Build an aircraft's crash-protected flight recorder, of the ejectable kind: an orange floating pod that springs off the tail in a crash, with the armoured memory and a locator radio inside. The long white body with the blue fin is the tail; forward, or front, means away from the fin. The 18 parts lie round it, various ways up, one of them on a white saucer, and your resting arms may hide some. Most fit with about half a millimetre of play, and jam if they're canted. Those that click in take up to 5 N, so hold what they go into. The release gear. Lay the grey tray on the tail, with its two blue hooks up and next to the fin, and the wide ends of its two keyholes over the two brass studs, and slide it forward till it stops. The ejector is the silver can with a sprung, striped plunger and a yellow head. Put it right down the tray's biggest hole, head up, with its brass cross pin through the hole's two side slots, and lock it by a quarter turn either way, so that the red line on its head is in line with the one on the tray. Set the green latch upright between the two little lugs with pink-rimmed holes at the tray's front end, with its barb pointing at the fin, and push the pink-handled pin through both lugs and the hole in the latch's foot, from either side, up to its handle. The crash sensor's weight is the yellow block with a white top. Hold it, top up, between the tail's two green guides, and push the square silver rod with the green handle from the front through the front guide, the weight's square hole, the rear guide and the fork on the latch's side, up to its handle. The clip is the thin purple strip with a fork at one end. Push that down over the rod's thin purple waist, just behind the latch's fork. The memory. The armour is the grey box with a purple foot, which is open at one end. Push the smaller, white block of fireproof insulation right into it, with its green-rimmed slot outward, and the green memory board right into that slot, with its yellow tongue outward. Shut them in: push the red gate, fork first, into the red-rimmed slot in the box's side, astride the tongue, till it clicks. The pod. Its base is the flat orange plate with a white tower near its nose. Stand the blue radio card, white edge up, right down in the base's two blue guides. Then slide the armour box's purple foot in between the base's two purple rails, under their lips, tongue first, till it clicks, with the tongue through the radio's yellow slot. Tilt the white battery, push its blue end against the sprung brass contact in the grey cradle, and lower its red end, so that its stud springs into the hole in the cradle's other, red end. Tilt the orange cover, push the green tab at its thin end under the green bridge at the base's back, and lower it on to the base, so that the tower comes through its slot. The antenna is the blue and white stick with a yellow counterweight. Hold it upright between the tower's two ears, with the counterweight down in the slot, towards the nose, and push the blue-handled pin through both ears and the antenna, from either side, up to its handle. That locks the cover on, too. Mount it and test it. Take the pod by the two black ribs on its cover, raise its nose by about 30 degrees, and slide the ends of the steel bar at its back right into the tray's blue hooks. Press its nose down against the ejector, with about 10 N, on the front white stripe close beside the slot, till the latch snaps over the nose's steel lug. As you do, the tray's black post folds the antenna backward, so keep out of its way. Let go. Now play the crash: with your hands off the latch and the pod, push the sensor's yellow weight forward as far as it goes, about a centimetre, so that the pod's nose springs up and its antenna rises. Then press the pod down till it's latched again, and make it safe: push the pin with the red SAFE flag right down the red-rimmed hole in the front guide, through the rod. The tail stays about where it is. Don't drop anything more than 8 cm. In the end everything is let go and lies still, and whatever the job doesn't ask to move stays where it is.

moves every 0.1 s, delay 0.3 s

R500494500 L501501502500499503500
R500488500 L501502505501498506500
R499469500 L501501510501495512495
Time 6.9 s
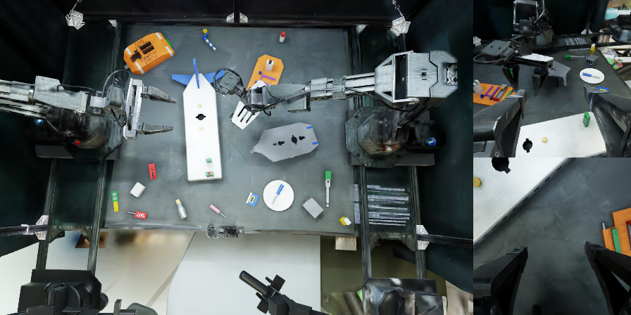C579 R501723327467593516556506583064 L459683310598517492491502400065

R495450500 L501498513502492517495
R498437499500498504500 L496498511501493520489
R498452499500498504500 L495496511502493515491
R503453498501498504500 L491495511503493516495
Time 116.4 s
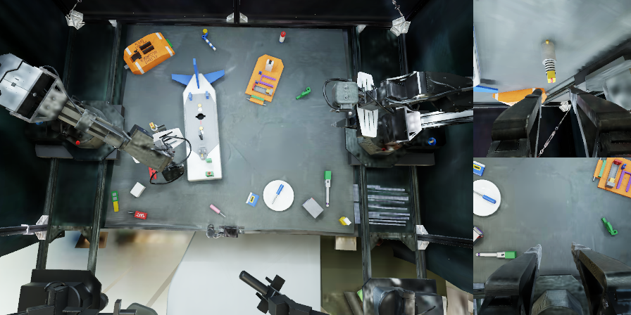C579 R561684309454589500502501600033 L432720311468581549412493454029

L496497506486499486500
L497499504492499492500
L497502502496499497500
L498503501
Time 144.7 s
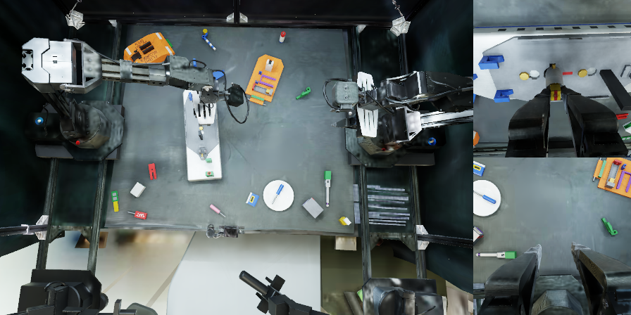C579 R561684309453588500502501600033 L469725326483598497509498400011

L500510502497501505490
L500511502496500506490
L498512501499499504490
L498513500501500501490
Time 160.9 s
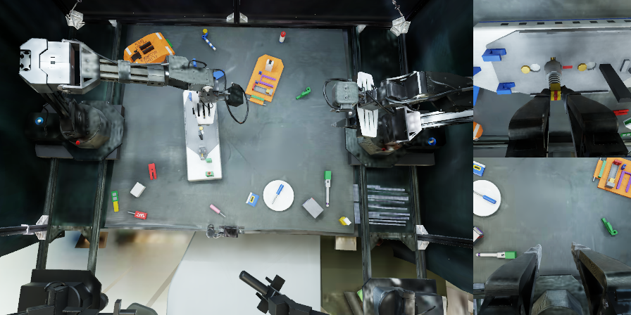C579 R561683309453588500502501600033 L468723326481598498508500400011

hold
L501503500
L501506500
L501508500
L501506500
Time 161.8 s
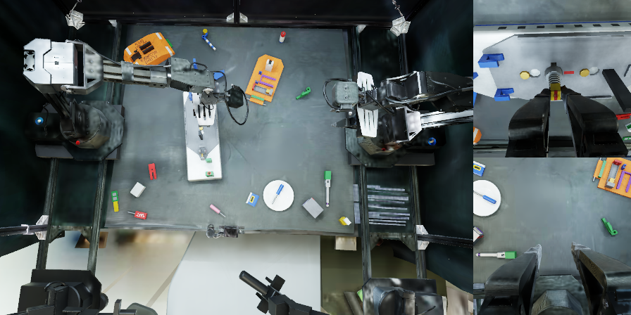C579 R561683309453588500502501600033 L468726326480598499508500400011

L501505499
L501503500
L500504500
L500504500
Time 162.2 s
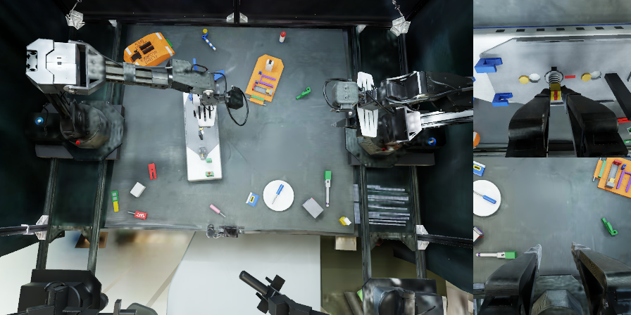C579 R561683309453588500502501600033 L468728326481598499508500400011

L501504500
L501503500
L501502500
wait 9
L501502500499497500490
L501502500499495500490
L501502499499493501490
L501502499499492501490
L501502499499491500490
L501502499499491500490
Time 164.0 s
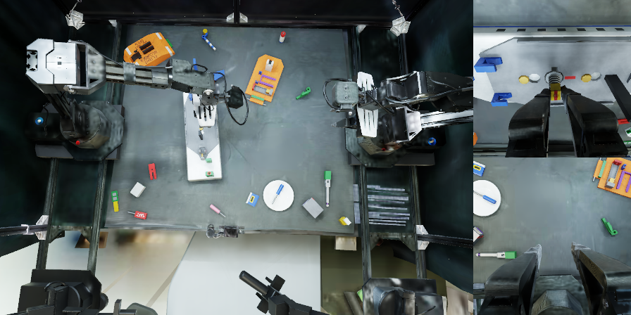C579 R561683309453588500502501600033 L468728326481598498511500401011

L501502499499492500490
L501502499500492500490
L501502498500492500490
L501502498499492500490
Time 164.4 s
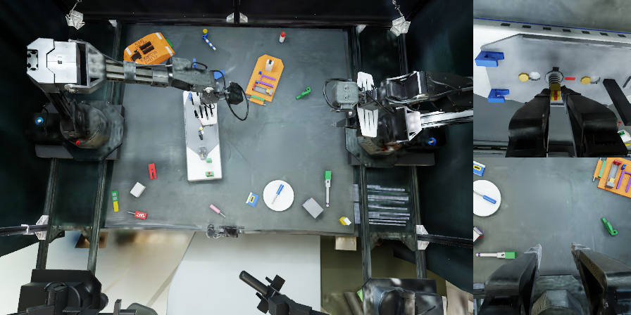C579 R561683309453588500502501600033 L468728326481598496521500402011

L501502499499491500490
L501502499499491500490
L501502499499492500490
L501502499499492499490
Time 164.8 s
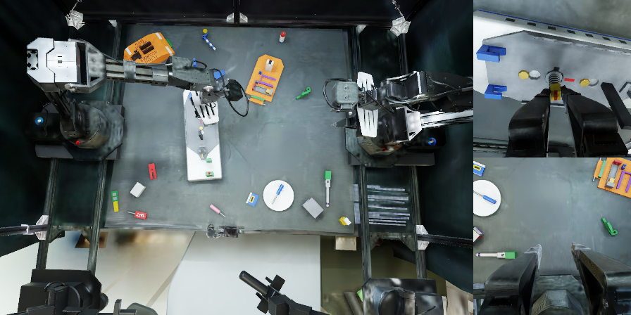C579 R561683309453588500502501600033 L468728326481598494531501405011

L501502499500492499490
L501502499500492500490
L501501499500492499490
L501501499499491499490
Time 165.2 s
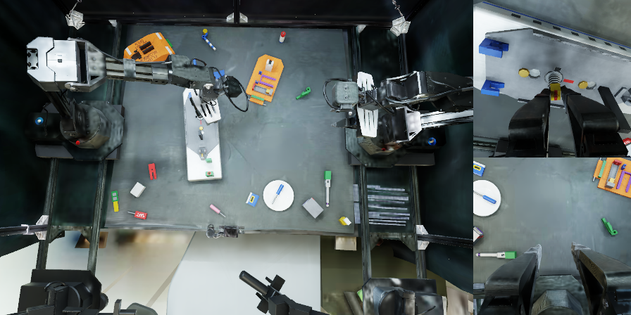C579 R561683309453588500502501600033 L468728326481598492540500408011

L501501499499492499490
L501501499500492499490
L500501499500492499490
L501501499500491499490
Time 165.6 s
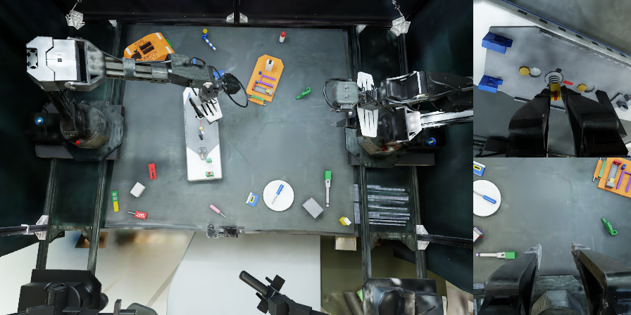C579 R561683309453588500502501600033 L468728326482598491549500413011

L501500499499491499490
L500501499499492500490
L501501499499492499490
L501501499500492499490
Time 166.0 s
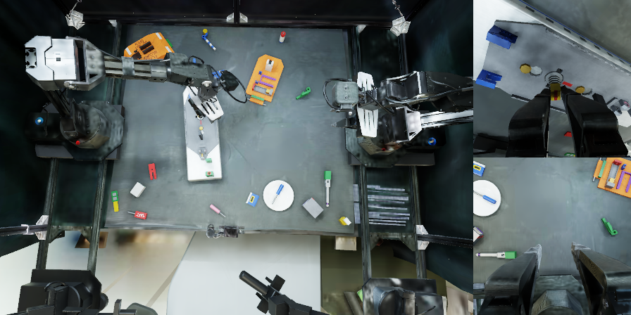C579 R561683309453588500502501600033 L468728326483598489557501418011

L500501499500492500490
L501500499500492499490
L500501499499492499490
L501501499499492499490
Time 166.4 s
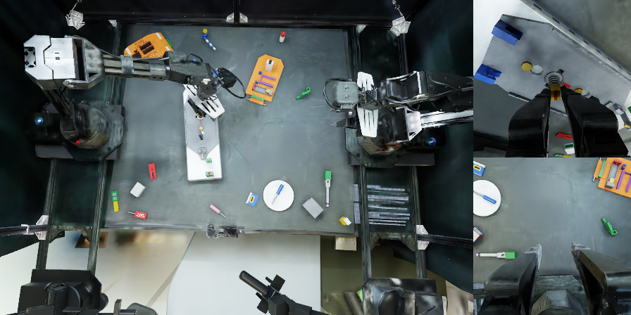C579 R561683309453588500502501600033 L468728326485598487565501424011

L501501499500492500490
L501500499500491500490
L501501500500494499490
L500501499500497499490
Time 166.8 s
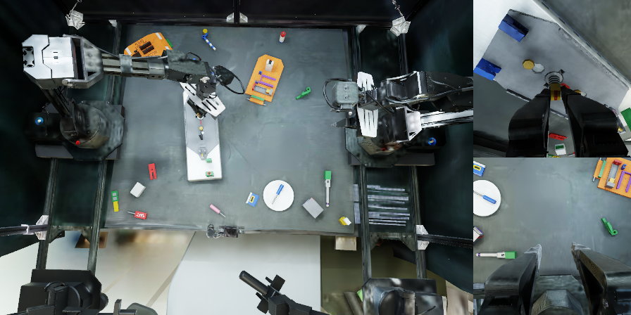C579 R561683309453588500502501600033 L469728326486598486572500431011

L500501499
hold
hold
L501500500500497499490
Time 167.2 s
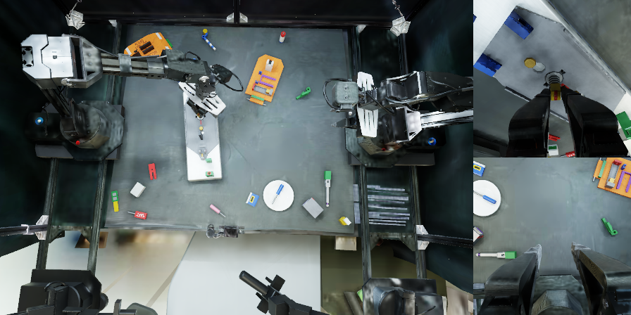C579 R561683309453588500502501600033 L469728326487598485576501435010

L501500500500494499490
L501500499500492499490
L500501499499492500490
L500501499499492500490
L501501500500492499490
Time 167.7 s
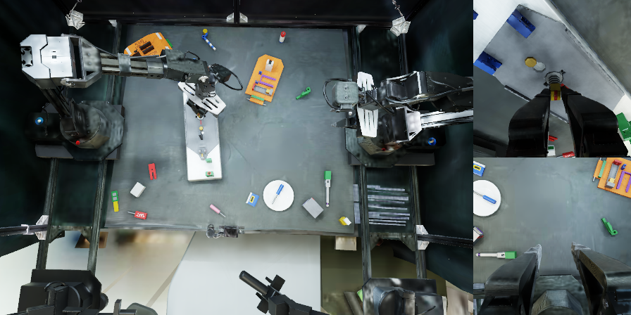C579 R561683309453588500502501600033 L469728326487598485579501438010

L501501499500492499490
L501501499500492499490
L500501499500491500490
L501501499500491500490
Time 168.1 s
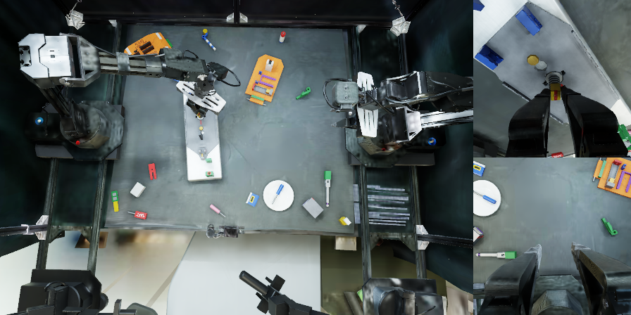C579 R561683309453588500502501600033 L469728326489598484584501446010

L501501499500492499490
L500501499499492499490
L500501499499492499490
L501501499500492499490
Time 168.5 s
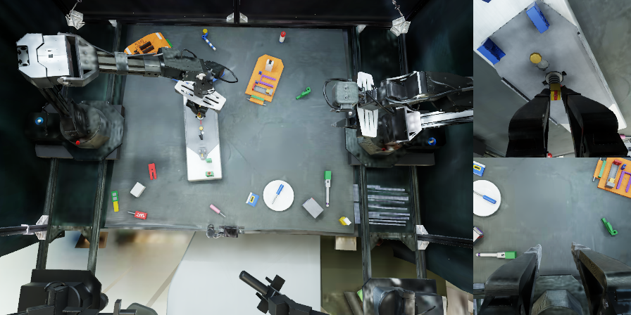C579 R561683309453588500502501600033 L469728326490598483590501455010

L501501499500492500490
L501501500500492500490
L500501499500492500490
L500501499500492499490
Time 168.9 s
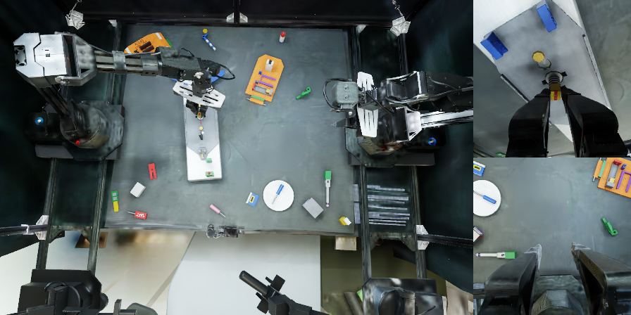C579 R561683309453588500502501600033 L469728326492598482593500463010

L500501500500492499490
L500502499499491499490
L501501500499491500490
L501502499500492500490
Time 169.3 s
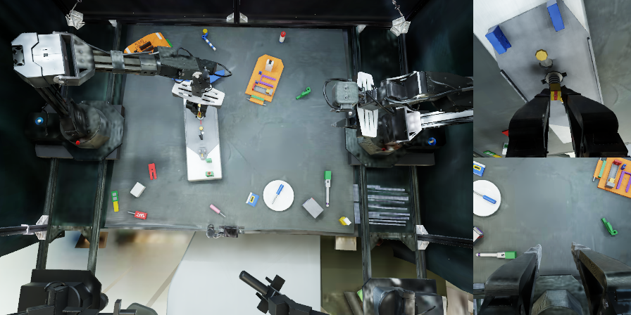C579 R561683309453588500502501600033 L469728326494598482596501473010

L501501499500492500490
L501501499500492499490
L500501499500492499490
L501501499500492499490
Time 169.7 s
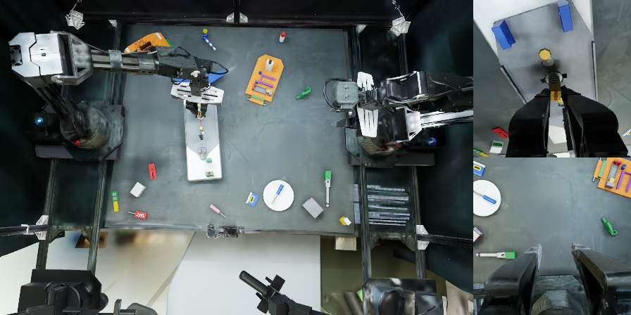C579 R561683309453588500502501600033 L469728326496598481599501484011

L501501500500492500490
L501502499500492500490
L501502500500492499490
L500502500500492499490
